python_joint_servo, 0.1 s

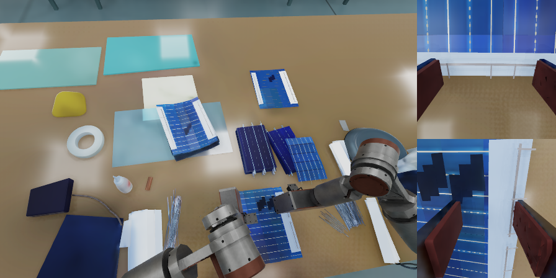R joints 138 -77 -133 -88 50 109 43, 386 -152 32, -2 16 -99, 10 -98 -16, 40. L joints -101 -104 152 -100 -10 99 18, 349 -10 24, 3 -32 -95, -100 -9 0, 71. Camera 311 125 676, 44 -6 -89, -4 -100 5
right.servo_j([2.404, -1.352, -2.316, -1.533, 0.871, 1.894, 0.755])
right.gripper.move(0.040)
left.servo_j([-1.763, -1.809, 2.650, -1.737, -0.179, 1.732, 0.315])
left.gripper.move(0.071)

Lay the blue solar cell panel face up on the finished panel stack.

right.servo_j([2.416, -1.357, -2.312, -1.526, 0.875, 1.902, 0.755])
right.gripper.move(0.080)
left.servo_j([-1.774, -1.814, 2.647, -1.750, -0.182, 1.750, 0.310])
left.gripper.move(0.070)
